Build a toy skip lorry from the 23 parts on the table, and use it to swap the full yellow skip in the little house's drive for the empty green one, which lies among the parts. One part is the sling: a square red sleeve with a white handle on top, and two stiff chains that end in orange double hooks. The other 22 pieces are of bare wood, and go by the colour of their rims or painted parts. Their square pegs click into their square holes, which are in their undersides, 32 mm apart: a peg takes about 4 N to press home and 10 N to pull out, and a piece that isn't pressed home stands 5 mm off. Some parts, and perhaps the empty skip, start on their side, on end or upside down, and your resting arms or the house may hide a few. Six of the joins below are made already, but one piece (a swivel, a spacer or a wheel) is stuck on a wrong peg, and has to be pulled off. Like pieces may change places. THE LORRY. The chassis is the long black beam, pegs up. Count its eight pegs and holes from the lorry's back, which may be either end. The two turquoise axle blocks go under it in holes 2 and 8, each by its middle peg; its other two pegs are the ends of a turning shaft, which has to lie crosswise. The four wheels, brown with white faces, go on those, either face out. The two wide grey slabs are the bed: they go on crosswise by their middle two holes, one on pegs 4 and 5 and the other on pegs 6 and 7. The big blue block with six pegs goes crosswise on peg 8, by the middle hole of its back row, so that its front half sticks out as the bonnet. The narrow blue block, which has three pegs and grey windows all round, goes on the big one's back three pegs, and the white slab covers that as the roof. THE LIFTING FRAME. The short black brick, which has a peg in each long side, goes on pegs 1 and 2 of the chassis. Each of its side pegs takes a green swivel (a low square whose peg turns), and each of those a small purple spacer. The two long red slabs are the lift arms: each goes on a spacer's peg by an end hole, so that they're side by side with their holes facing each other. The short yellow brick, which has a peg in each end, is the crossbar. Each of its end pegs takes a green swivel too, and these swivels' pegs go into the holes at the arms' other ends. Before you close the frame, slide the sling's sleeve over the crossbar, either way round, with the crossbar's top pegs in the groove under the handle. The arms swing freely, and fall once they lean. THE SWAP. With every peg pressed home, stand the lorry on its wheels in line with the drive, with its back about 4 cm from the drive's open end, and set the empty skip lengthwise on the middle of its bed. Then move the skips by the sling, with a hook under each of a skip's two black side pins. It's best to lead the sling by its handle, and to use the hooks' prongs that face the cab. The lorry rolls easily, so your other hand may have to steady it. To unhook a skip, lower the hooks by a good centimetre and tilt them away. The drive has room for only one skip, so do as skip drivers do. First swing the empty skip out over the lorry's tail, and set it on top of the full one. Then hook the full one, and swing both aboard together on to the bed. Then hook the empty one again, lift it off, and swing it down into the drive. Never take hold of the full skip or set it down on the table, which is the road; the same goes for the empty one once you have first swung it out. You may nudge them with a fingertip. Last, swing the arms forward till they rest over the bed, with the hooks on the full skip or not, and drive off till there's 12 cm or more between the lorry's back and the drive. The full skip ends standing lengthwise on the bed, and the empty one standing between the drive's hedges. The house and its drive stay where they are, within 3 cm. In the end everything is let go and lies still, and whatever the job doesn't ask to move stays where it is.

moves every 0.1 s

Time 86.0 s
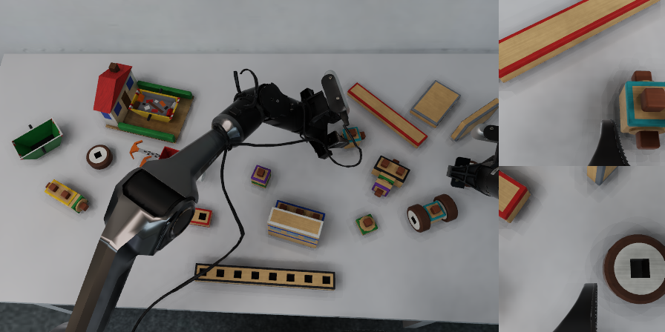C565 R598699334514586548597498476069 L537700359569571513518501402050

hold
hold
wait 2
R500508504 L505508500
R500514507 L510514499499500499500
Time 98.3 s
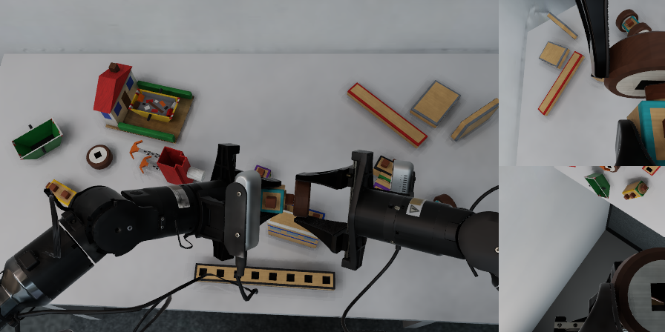C565 R510637301417541538492559419051 L503641303576557531490558419031

L500496502505500500490
L500497502
L500496502
L500497502
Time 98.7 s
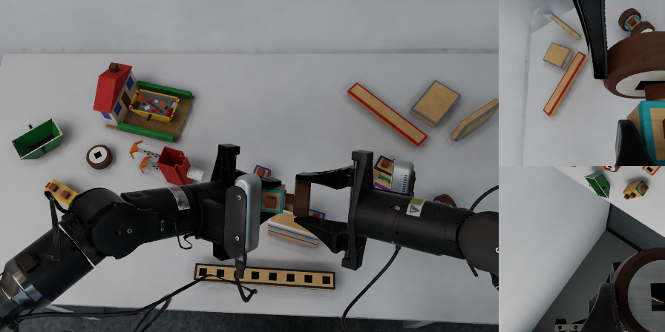C565 R510637301417541538492559420051 L503641303576556532489560421031

L500497502
L500497502
L500497502
L497498501
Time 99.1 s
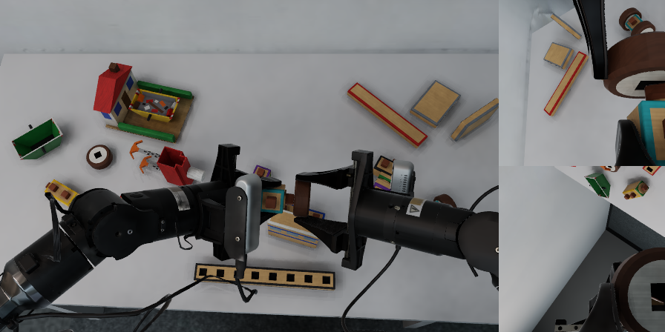C565 R510637301417541538492559420051 L503641303576556532489560421031

L494499501
L493500502
L494502502
L495503502
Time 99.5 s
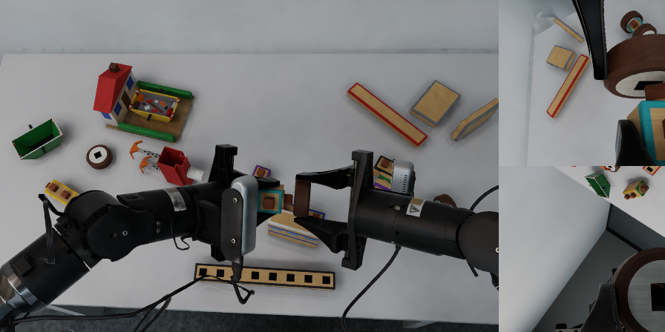C565 R510637301417541538492559420051 L502640303577555532489561422031

L496501502504499500490
L496499503508499500490
L497498505511498499490
L497498505513499499490
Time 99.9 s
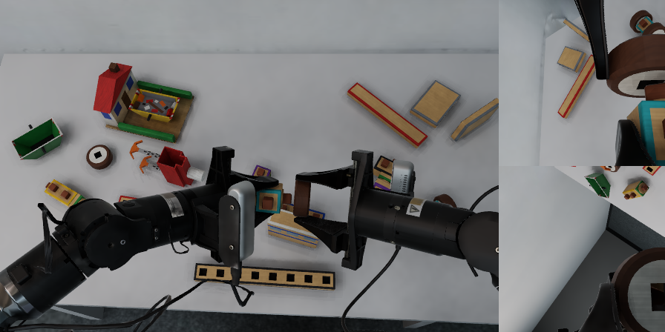C565 R510637301417541538492559420051 L502639303578551537491567426031

L497499504510499500490
L497500504506499501490
L497501503
L497502503
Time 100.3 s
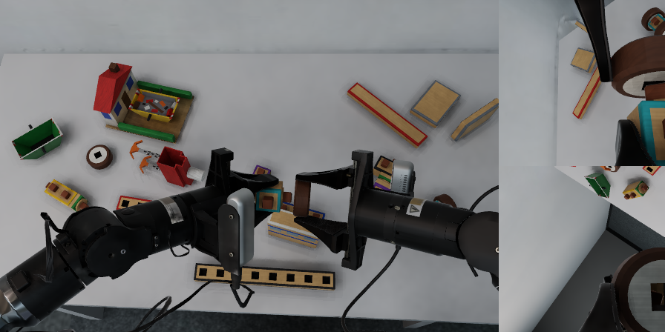C565 R510637301417541538492559420051 L502639303578548540492572431031

L497502502
L497502502
L497502502
L498501502
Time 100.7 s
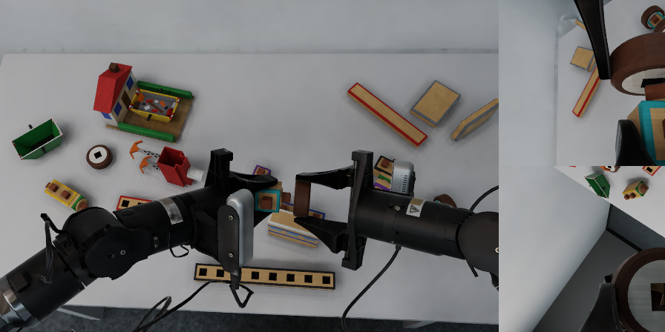C565 R510637301417541538492559420051 L501639303578548541492572431031

hold
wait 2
L496500501
L494499501
L495500500
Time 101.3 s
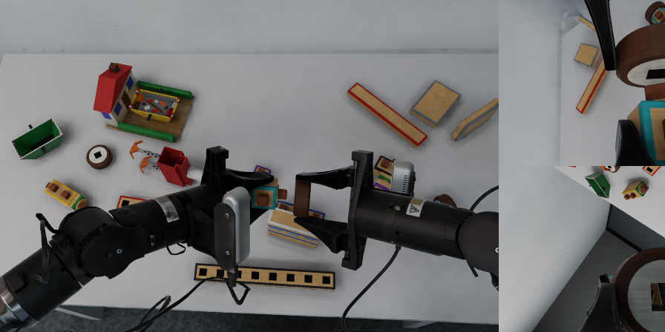C565 R510637301417541538492559420051 L500638305577547542492573432031

L498501498
L500502497
L500502497505501500490
L501502497511501499490
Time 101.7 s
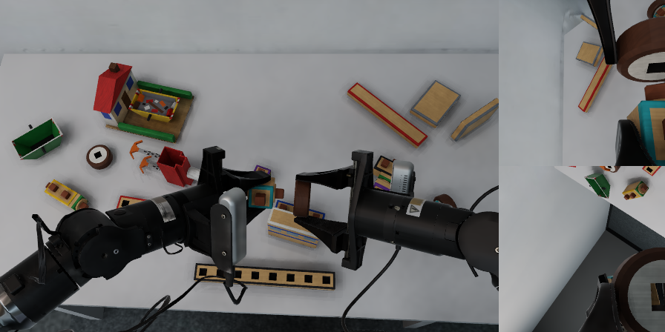C565 R510637301417541538492559420051 L499639305577546544493575434031

L501501499515500498490
L502499500518500498490
L502498501518500498490
L501497501518499498490
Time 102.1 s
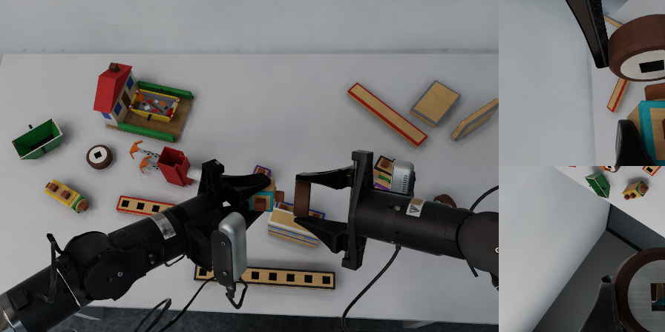C565 R510637301417541538492559420051 L499639305578535552494586450031

L501497500512499498490
L501497500506500499490
L501498499
L501499498
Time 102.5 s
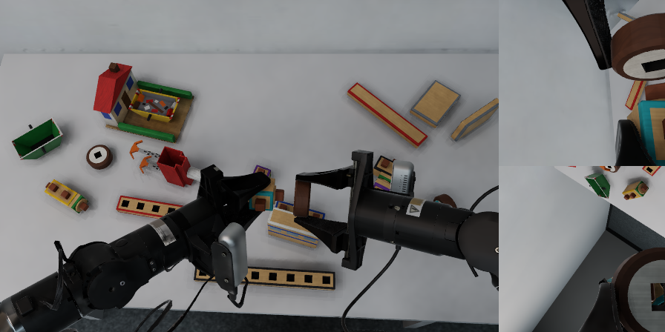C565 R510637301417541538492559420051 L499639305578530555495590457031

L502499498
L502500499
hold
hold
